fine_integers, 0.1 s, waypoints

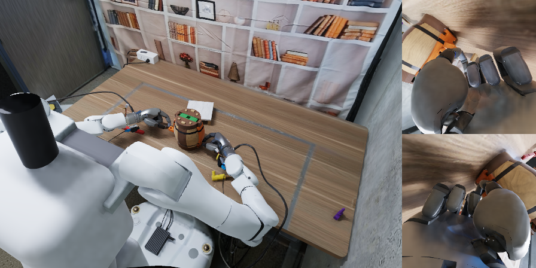R 493 -72 35, -11 81 -57, -98 2 21, 0, tips -50 -162 223, -52 -167 225, -28 -136 138, -7 -141 132, 7 -152 120. L 495 112 48, 0 -82 -57, 97 15 -21, 0, tips -53 166 211, -58 172 216, -32 148 125, -15 158 120, 5 162 111. Camera -231 -439 965, 60 31 -73, 46 -89 0
49274,-7226,3484,-15884,18075,10384,0,-4957,-16212,22327,-5235,-16659,22466,-2824,-13624,13755,-680,-14100,13247,686,-15209,12037,49519,11170,4780,14407,18827,-9812,0,-5308,16596,21058,-5812,17238,21562,-3183,14849,12549,-1524,15756,12018,463,16177,11107

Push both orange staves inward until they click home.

49264,-6044,3491,-15913,17994,10431,0,-4958,-16209,22329,-5257,-16716,22494,-2823,-13621,13760,-680,-14101,13247,686,-15209,12037,49447,9936,4353,14616,18813,-9818,0,-5303,16602,21052,-5811,17236,21560,-3179,14842,12563,-1524,15756,12018,459,16184,11099
